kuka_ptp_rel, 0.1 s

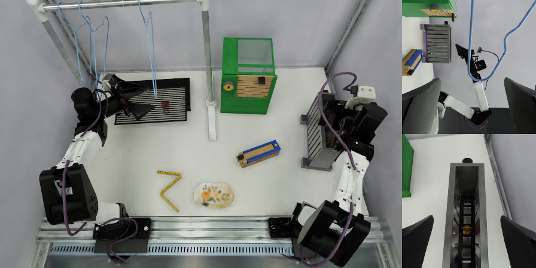R joints -31 61 46 -7 -20 -8, 331 -439 232, 92 -15 -36, -16 -99 0, 88. L joints 10 80 49 29 66 -90, 353 191 310, 54 -84 -2, 4 0 100, 88. Camera -174 -13 980, 50 4 -87, 0 -100 -4

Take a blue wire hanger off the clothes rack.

L: PTP_REL {A1 0.05, A2 0.04, A3 0.01, A4 0.08, A5 0.05, A6 -0.10}
